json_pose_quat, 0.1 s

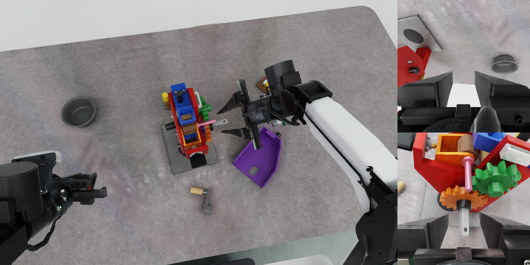R 428 -107 148, 16 74 -65, 94 9 34, 44. L 324 215 208, 55 -22 -80, 19 97 -14, 30. Camera 162 1 748, 38 -6 -92, -16 -99 0
{"right": {"position": [0.428, -0.107, 0.148], "rotation": [0.180, -0.559, -0.717, -0.376], "gripper": 0.044}, "left": {"position": [0.324, 0.215, 0.208], "rotation": [0.300, 0.070, 0.946, -0.096], "gripper": 0.030}}

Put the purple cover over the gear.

{"right": {"position": [0.430, -0.108, 0.162], "rotation": [0.168, -0.542, -0.730, -0.380], "gripper": 0.045}, "left": {"position": [0.319, 0.210, 0.219], "rotation": [0.305, 0.079, 0.945, -0.092], "gripper": 0.031}}
